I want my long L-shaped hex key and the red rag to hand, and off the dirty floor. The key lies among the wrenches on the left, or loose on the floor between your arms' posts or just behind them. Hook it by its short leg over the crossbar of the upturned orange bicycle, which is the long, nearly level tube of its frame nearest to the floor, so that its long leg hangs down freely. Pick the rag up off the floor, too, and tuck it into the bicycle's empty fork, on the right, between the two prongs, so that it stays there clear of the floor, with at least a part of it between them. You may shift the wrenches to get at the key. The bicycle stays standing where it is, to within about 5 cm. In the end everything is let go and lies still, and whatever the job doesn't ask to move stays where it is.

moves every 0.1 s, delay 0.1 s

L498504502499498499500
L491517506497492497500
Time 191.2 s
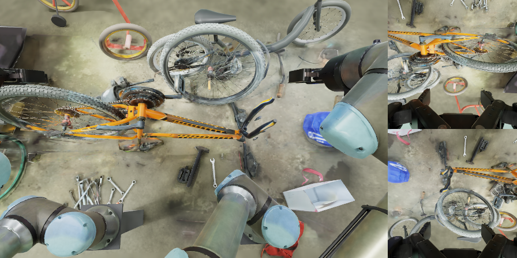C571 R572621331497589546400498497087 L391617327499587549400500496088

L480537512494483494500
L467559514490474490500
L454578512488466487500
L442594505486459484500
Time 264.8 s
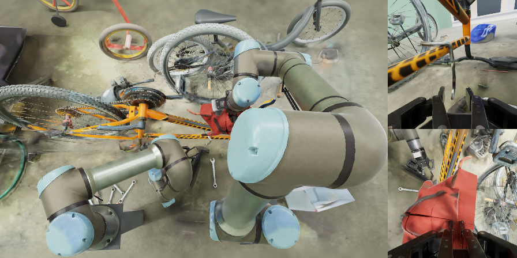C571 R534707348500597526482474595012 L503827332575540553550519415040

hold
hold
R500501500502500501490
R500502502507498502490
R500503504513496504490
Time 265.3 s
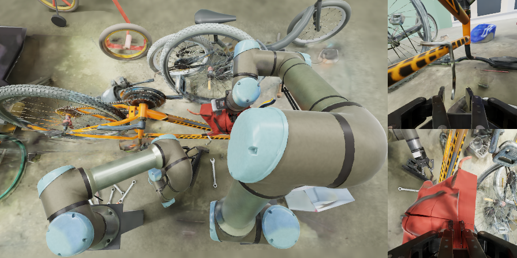C571 R534707348500596527482473595012 L503827332575540553550519415040

R500502505519493504490
R500501505523492504490
R500498504525491502490
R500495503523492501490
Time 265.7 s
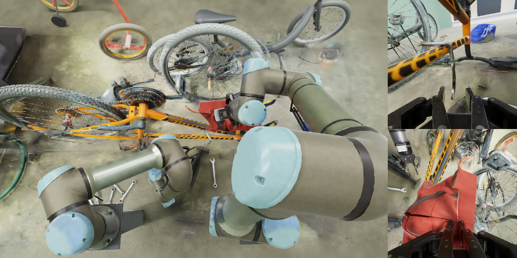C571 R534708349493587549476451584012 L503827332575540553550519415040

R499494501519493500490
R499495500512496500490
R500497500506498500490
hold
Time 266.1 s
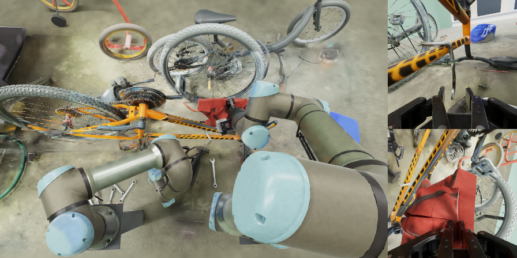C571 R534706350488574566470434569012 L503827332575540553550519415040

hold
hold
hold
hold
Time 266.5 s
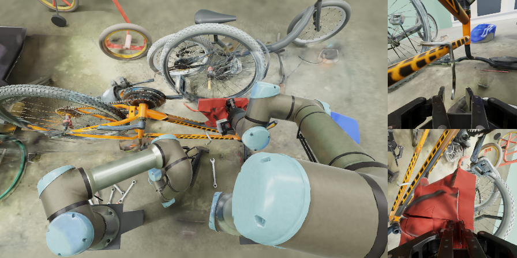C571 R534706350488574566470434569012 L503827332575540553550519415040

hold
hold
hold
hold
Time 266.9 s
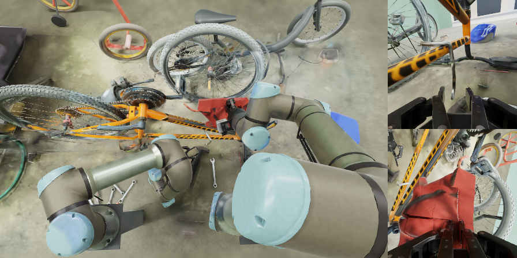C571 R534706350488574566470434569012 L503827332575540553550519415040

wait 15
R500501501502499500490
R500502503507497501490
R499501506513495502490
R499499506517494502490
R499497504517494501490
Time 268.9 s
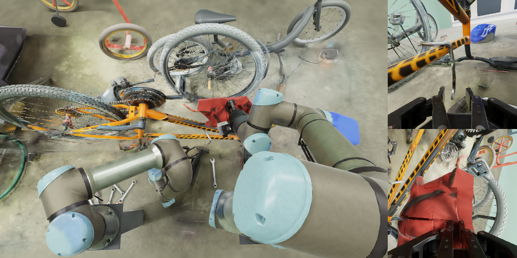C571 R534706351484566573469426560012 L503827332575540553550519415040

R500497501513496501490
R500498500506498500490
hold
hold
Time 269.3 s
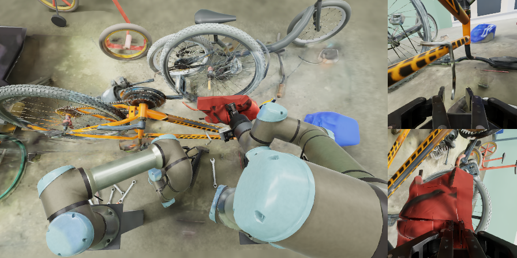C571 R534705352481555581466419548012 L503827332575540553550519415040

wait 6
R506505502
R522517505499499500490
R543532508498499499490
R558541506
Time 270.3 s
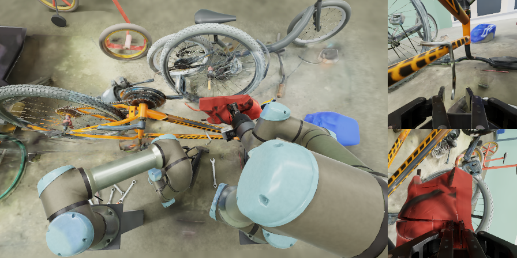C571 R538709353480556580466419548012 L503827332575540553550519415040

R561540503500500500490
R554532499502501502490
R536520497
R517509497
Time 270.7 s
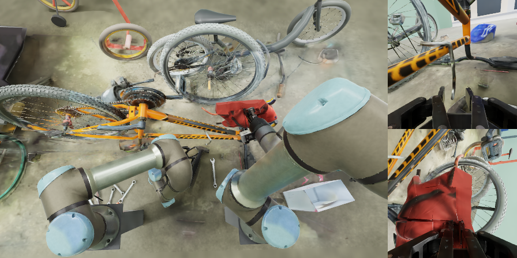C571 R558721354480556581466419548011 L503827332575540553550519415040

R504503499
hold
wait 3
R500503502498500500490
R501511506491501500490
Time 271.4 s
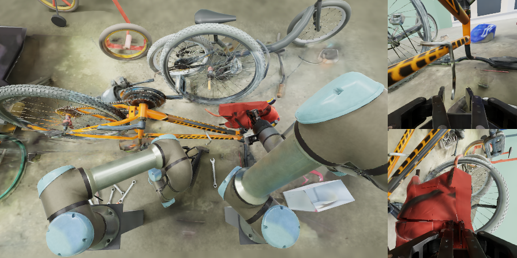C571 R561723353480556581467419548011 L503827332575540553550519415040

R502521511482503499490
R500526514476504497490
R498524513475504495490
R496518510479503493490
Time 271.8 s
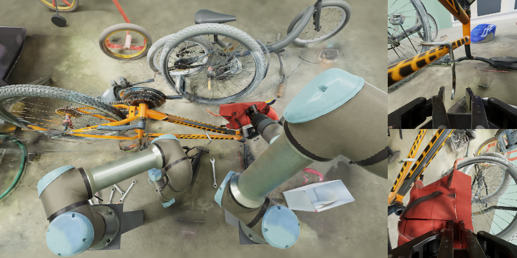C571 R561730357484572567467432565011 L503827332575540553550519415040

R498511507486502494490
R499504504494501497490
hold
hold
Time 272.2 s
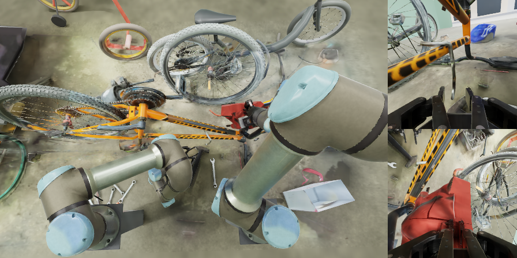C571 R560734359489583555466445576011 L503827332575540553550519415040

hold
hold
hold
hold
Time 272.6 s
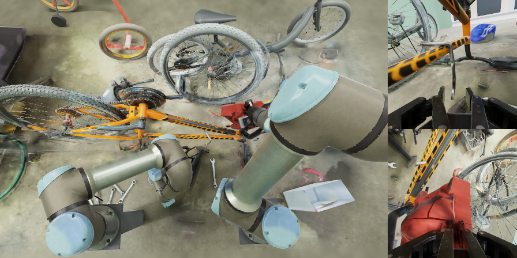C571 R560734359489583555466445576011 L503827332575540553550519415040

hold
hold
hold
hold
hold
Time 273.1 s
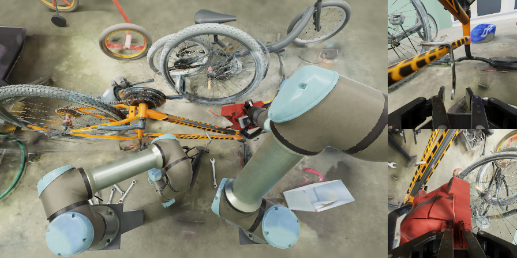C571 R561734359489583555466445576011 L503827332575540553550519415040

hold
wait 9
R500503499501499500490
R501510499504498501490
R502518497509497502490
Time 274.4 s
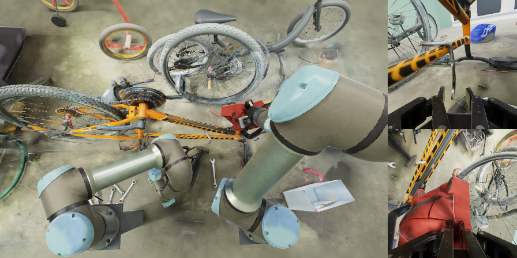C571 R561734359489582556466444575011 L503827332575540553550519415040

R502523495513497503490
R503523493516496503490
R500519490516496502490
R499513489515496501490
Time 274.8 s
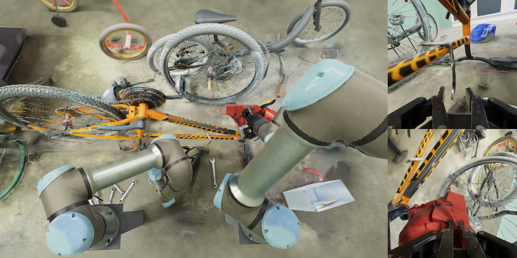C571 R561741357483572568464431563011 L503827332575540553550519415040

R497507489512497500490
R496504492508497500490
R496502495504499500490
R498501498
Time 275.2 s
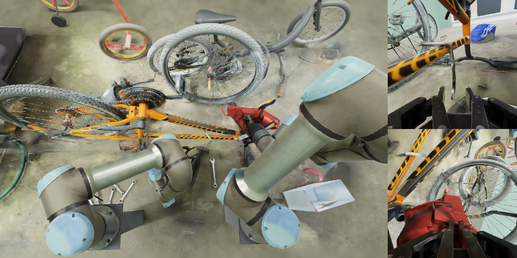C571 R560743355481561577462423552010 L503827332575540553550519415040

R498501498
R498501499
R498501499
R498500499
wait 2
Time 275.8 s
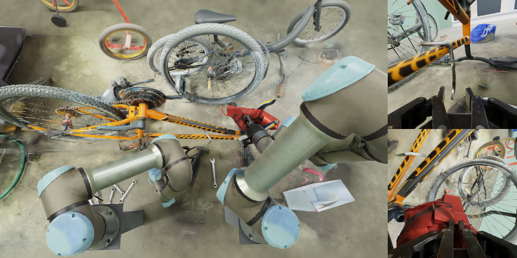C571 R560744354481561577462423551010 L503827332575540553550519415040

hold
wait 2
R503501498503502501490
R505502496505505503490
R506503494506506504490
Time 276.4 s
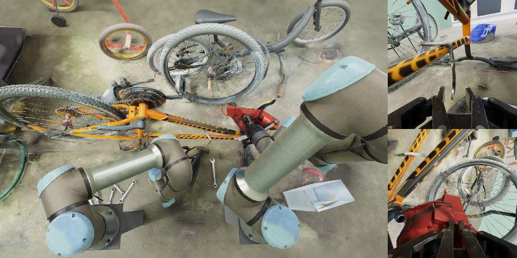C571 R560744354482559578463422550010 L503827332575540553550519415040

R505503495505505504490
R504503495505505503490
R504503495505505503490
R503502495505505502490
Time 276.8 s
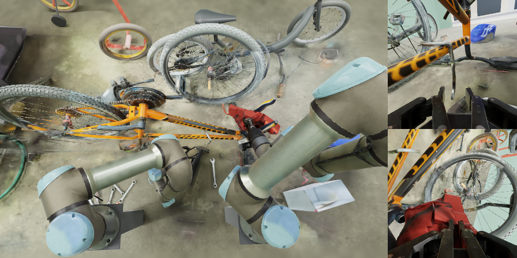C571 R562745352485553584469417547010 L503827332575540553550519415040

R504502496505504502490
R503502497504504502490
R504502497503503502490
R503502497503503501490
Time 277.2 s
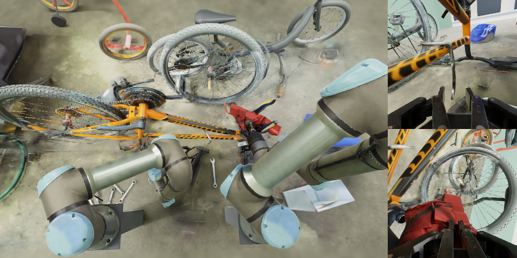C571 R563745351488547587474414543010 L503827332575540553550519415040

R503502497503503501490
R502502497503503501490
R502501498502502501490
R501501498502502501490
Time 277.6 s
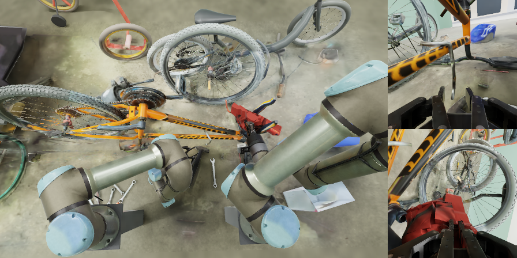C571 R564745350491544590476412540010 L503827332575540553550519415040

R502502498502502501490
R503502497502503501490
R504502497502503501490
R505502498502503501490
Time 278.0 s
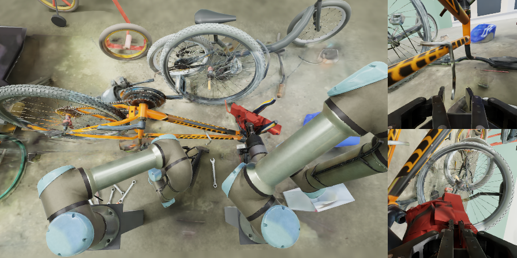C571 R564746349492541591477410538010 L503827332575540553550519415040

R505503498502503501490
R506502498502503500490
R506502497502504500490
R506502498502504500490
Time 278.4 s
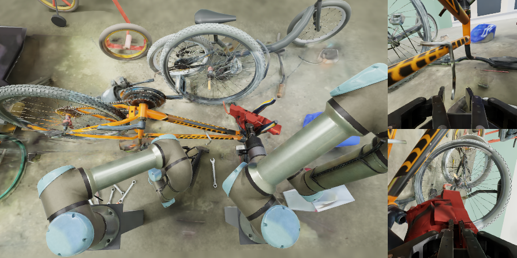C571 R564746349494538592479409536011 L503827332575540553550519415040

R505503498501503501490
R505502499
R504502499
R504501500
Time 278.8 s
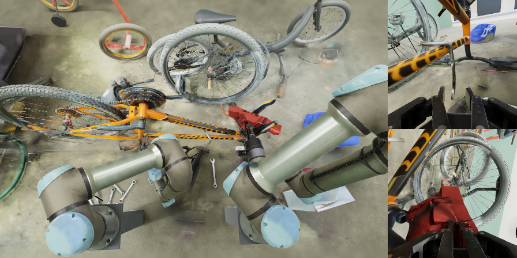C571 R565746348495536593481408535011 L503827332575540553550519415040

R504501500
R503501500
R503501501
R503501501
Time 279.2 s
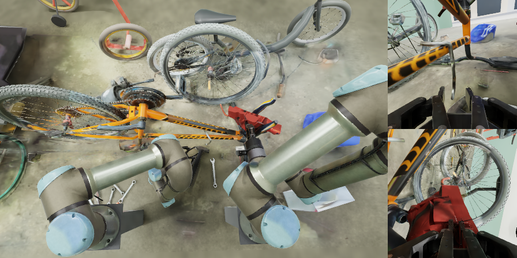C571 R565746348495536593481408535011 L503827332575540553550519415040

R503501500
hold
hold
hold
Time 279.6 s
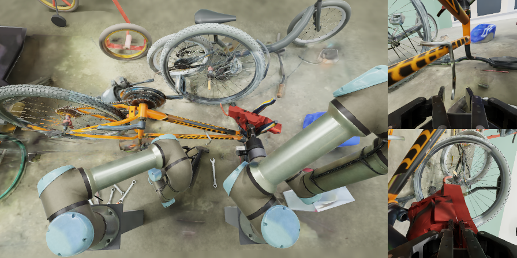C571 R566746348496537593480408535011 L503827332575540553550519415040

hold
R499502499500499502490
R499503498500497504490
R499504498501496506490
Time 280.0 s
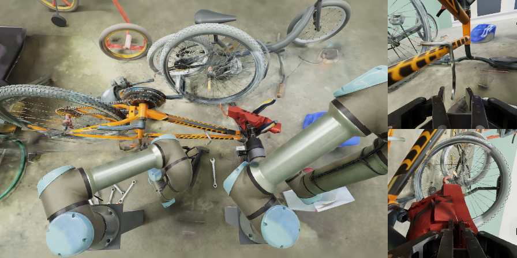C571 R565747348495537593481408535011 L503827332575540553550519415040

R499503498501497506490
R499503498501498505490
R499502498500498504490
R500502499500498503490
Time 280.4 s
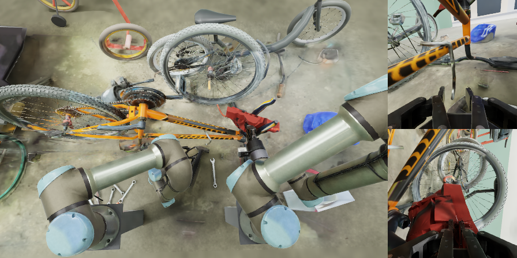C571 R565748347489535593487407533011 L503827332575540553550519415040

R500502499500498503490
R500502499501498503490
R500502499501498504490
R499502499501498504490
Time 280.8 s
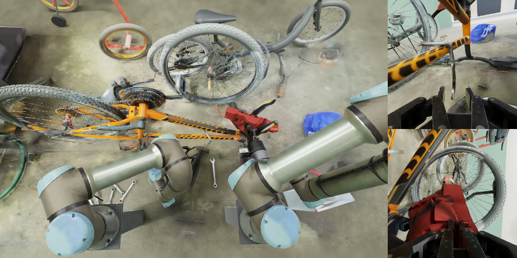C571 R565748347485534593490406533011 L503827332575540553550519415040

R499503498500498504490
R499502498500498503490
R500502498500498504490
R500502499500498504490
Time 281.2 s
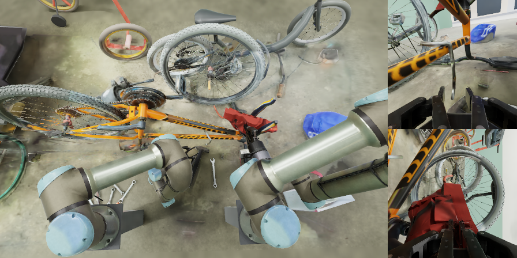C571 R564749346481533593493406532011 L503827332575540553550519415040

R500503499501498504490
R500502499
hold
hold
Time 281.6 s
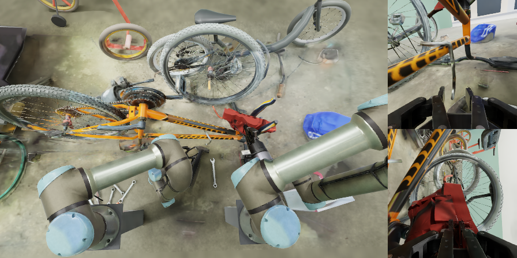C571 R564750346478531592496405531011 L503827332575540553550519415040

hold
hold
R500500500500500500527
R500500500500500500527
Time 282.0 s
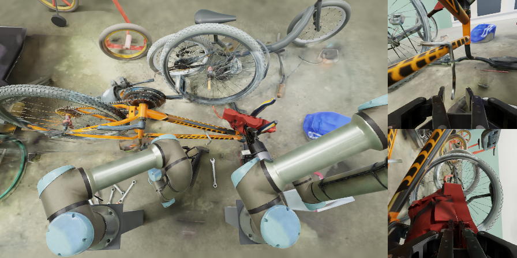C571 R564750346478531592496405531011 L503827332575540553550519415040

R500500500500500500527
R500500500500500500519
R500500500500500500507
hold
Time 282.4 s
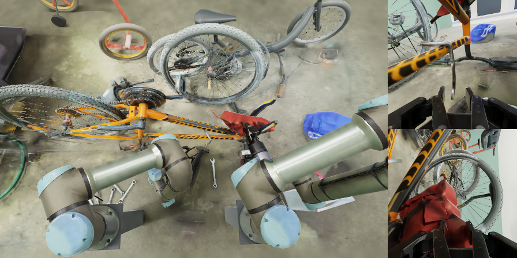C571 R564750346478531592496405531038 L503827332575540553550519415040

hold
hold
hold
hold
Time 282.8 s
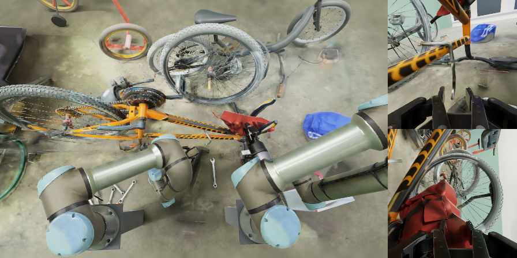C571 R564750346478531592496405531038 L503827332575540553550519415040

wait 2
R499500494498497499500
R499499489497494498500
R499499485496492498500
R499499489497494499500
R499499490497495499500
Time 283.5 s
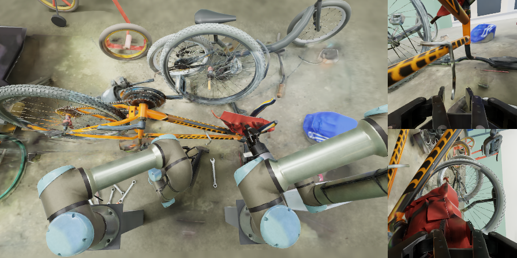C571 R564750342472535590493406534038 L503827332575540553550519415040

R499499491498495498500
R499499490498495498500
R499500491498495498500
R499500491498496498500
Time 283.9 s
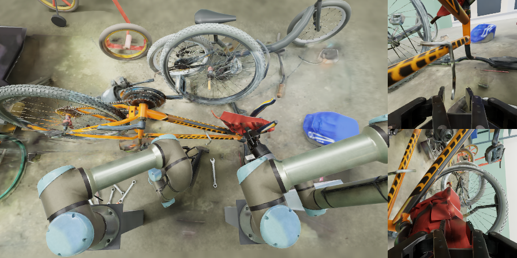C571 R563749339467538587489407536038 L503827332575540553550519415040

R500500492498496498500
R500500494498497499500
R499499495498497499500
R499500495
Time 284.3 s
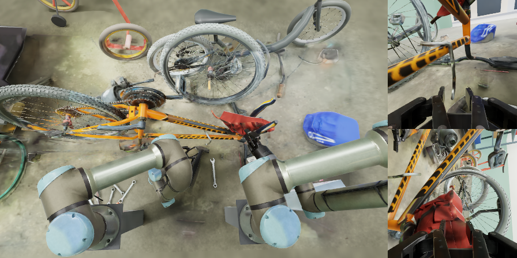C571 R563749336464541584486409538038 L503827332575540553550519415040

R500499495499498499500
R499499495499498499500
R499499495499497499500
R500500496
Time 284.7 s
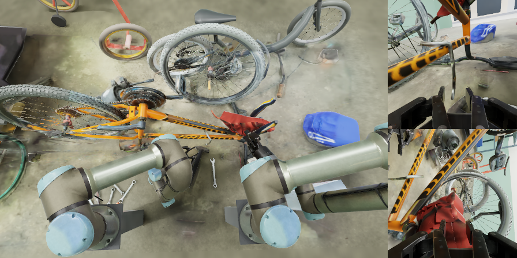C571 R562749334462542582484409539038 L503827332575540553550519415040

R500500496499498500500
R500500497
R500500497499498499500
R500500497
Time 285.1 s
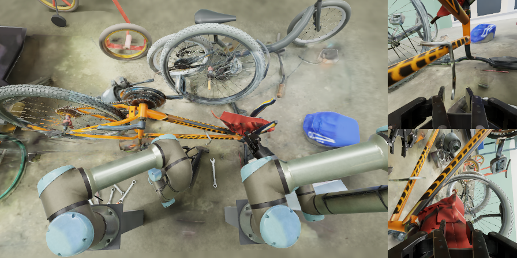C571 R562749333461543581482410539038 L503827332575540553550519415040

R499499497499498499500
R499499497
R499499497
R499500497499498499500
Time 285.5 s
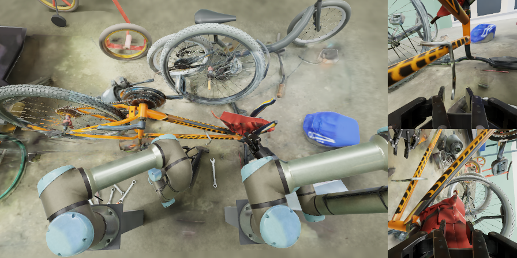C571 R562749332460544580481410540038 L503827332575540553550519415040

R499499497
R499499497
R500499497500499499500
R499500498
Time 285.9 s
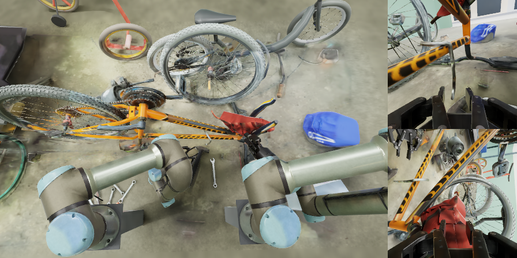C571 R562749331459545579479411540038 L503827332575540553550519415040

hold
hold
hold
hold
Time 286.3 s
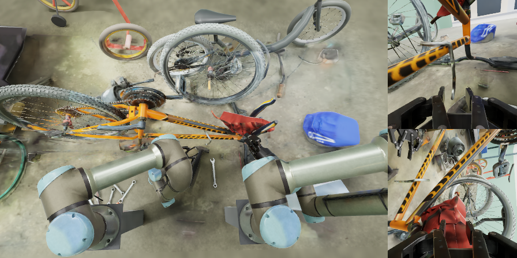C571 R562749331459546579479411540038 L503827332575540553550519415040

hold
hold
hold
hold
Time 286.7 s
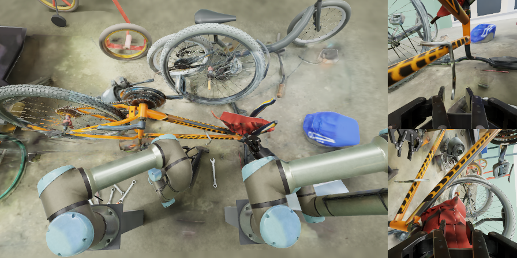C571 R562749331458546579479411540038 L503827332575540553550519415040

hold
hold
hold
hold
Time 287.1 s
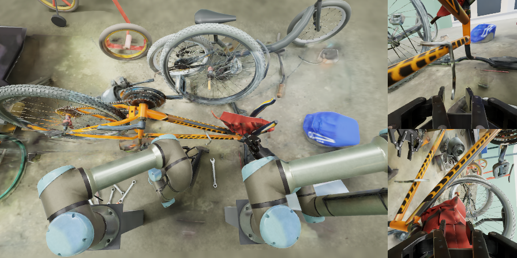C571 R562749331458546579479411540038 L503827332575540553550519415040

hold
hold
hold
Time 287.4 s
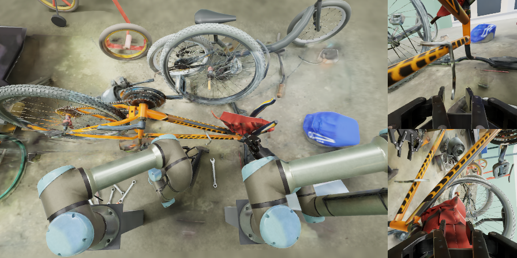C571 R562749331458546579479411540038 L503827332575540553550519415040

hold
hold
hold
hold
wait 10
done
